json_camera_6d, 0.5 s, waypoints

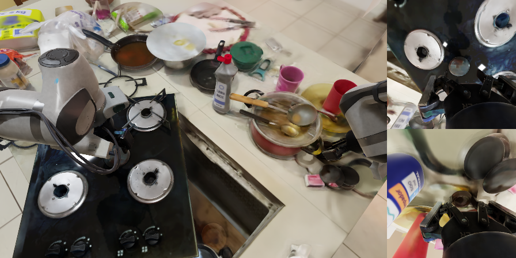R 455 69 834, -19 28 94, -82 48 -31, 61. L -242 58 732, 0 55 83, -98 -15 10, 88. Camera 748, 0 -55 -84
{"right": {"position": [0.455, 0.069, 0.834], "rotation": [0.535, 0.834, -0.138, -0.823, 0.477, -0.310], "gripper": 0.061}, "left": {"position": [-0.242, 0.058, 0.732], "rotation": [-0.181, 0.820, -0.543, -0.984, -0.151, 0.099], "gripper": 0.088}}

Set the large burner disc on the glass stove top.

{"right": {"position": [0.466, 0.053, 0.781], "rotation": [0.535, 0.833, -0.139, -0.822, 0.476, -0.312], "gripper": 0.048}, "left": {"position": [-0.239, 0.077, 0.761], "rotation": [-0.183, 0.823, -0.538, -0.983, -0.151, 0.103], "gripper": 0.088}}
